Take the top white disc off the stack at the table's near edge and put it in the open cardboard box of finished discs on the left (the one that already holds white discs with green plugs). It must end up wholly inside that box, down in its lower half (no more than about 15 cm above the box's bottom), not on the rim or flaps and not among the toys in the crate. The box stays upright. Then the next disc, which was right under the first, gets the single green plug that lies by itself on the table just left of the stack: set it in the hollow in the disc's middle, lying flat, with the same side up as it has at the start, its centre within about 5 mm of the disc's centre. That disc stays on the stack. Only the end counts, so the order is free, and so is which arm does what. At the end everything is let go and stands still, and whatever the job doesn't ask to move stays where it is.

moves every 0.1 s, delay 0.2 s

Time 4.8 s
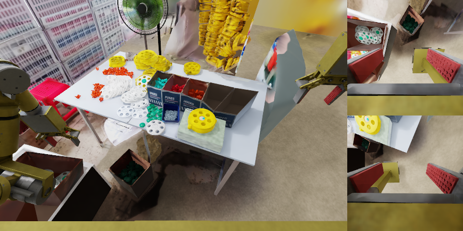C549 R607590343498600499600502496085e640562313 L395647337503600499600497502084e384618292 E500548

B519498480
B519498480
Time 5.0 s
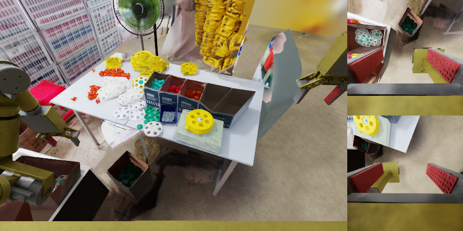C549 R604592337498600499600502496085e636564307 L392648332503600499600497502084e380619288 E500548

B519498480
B519498480
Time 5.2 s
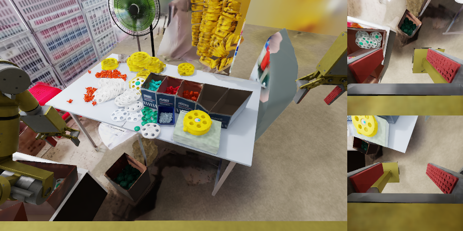C548 R606591342498600499600502495085e638563312 L393648338503600499600497501084e382618294 E500548

B519498480
B519498480
